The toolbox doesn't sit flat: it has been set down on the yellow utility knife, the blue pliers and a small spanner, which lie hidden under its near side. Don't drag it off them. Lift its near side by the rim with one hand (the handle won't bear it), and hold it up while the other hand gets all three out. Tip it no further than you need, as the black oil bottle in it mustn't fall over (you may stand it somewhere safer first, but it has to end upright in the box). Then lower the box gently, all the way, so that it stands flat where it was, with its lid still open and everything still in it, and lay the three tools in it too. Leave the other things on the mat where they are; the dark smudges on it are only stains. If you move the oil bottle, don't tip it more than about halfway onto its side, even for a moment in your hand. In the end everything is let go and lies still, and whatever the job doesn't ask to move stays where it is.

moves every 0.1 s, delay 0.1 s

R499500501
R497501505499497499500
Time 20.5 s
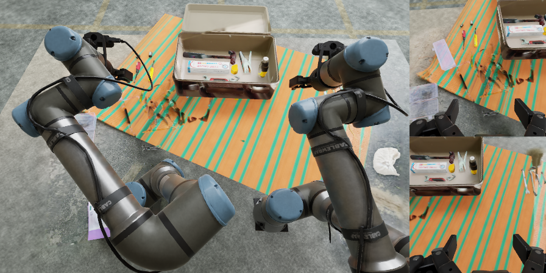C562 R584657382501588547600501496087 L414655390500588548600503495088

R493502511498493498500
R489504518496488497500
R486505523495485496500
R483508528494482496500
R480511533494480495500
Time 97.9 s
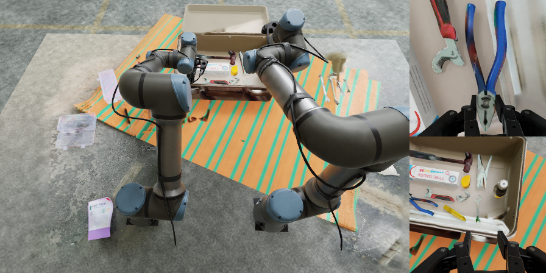C562 R563692449495593537599500514045 L472754473500600500472500404033

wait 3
L500503500
L500505500
L500506500
L500506499
L500504500499500500517
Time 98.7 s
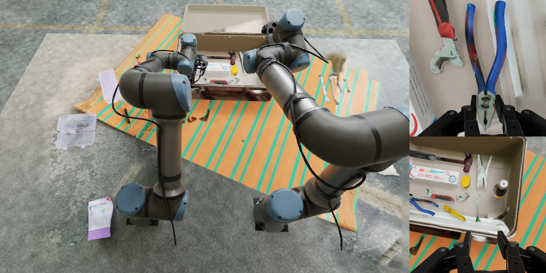C562 R563692449495593537599500514045 L473755473500600500473500404033

L500502500499500500517
L500501500499500500517
L500501499500500500512
hold
hold
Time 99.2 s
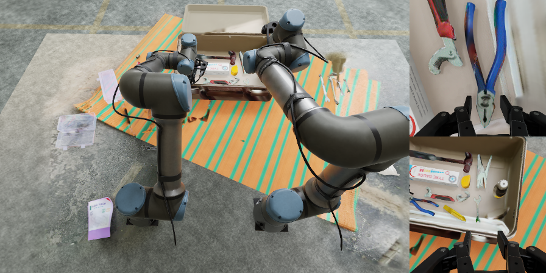C562 R563692449495593537599500514045 L473756473500600500473500404049

hold
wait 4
L500476504
L500453508
L500436507
L500438503
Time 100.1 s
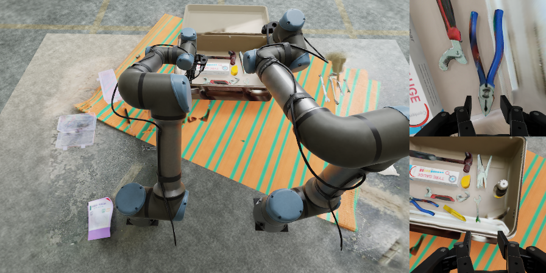C562 R563692449495593537599500514045 L473740475500600500473500404049

L500438500
L500438501
L496442486498500492500
L492446472496500484500
L487453457495500479500
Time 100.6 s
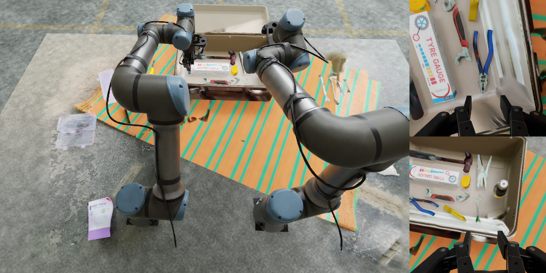C562 R563692449495593537599500514045 L471716470509600497473500404049

L487457453495500479500
L486462449495500481500
L485463450495500482500
L490478468497500490500
L495491487499500496500
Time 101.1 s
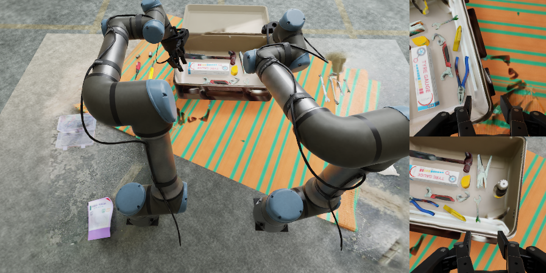C562 R563692449495593537599500514045 L465698449536593490473500404049

hold
hold
hold
hold
hold
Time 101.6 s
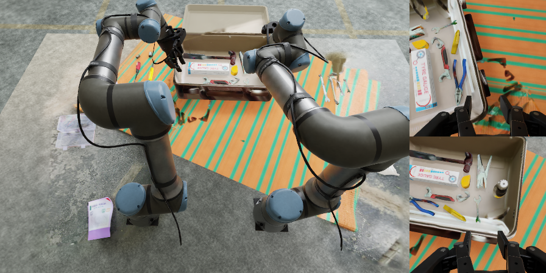C562 R563692449495593537599500514045 L465698450536593490473500404049

hold
hold
hold
hold
hold
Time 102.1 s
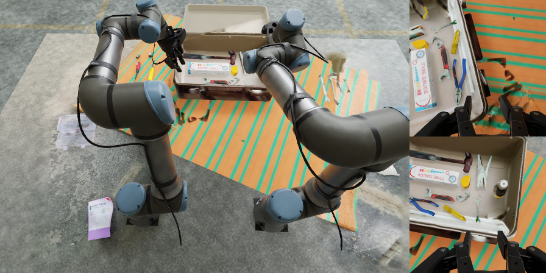C562 R563692449495593537599500514045 L465698450536593490473500404049

hold
hold
hold
hold
hold
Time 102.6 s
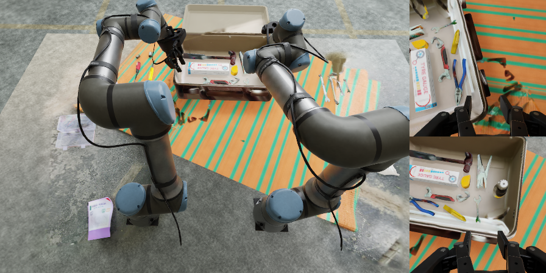C562 R563692449495593537599500514045 L465698450536593490473500404049

done
